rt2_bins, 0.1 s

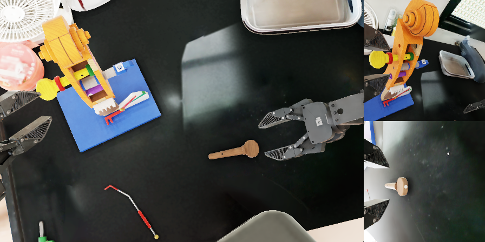R 205 -213 68, 17 65 -74, -96 28 3, 53. L 421 146 279, 32 -74 -59, -79 12 -59, 41. Camera 190 1 928, 16 -8 -98, -46 -89 0

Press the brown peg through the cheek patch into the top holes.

0 128 131 119 126 127 128 126 128 128 128 128 128 128 155
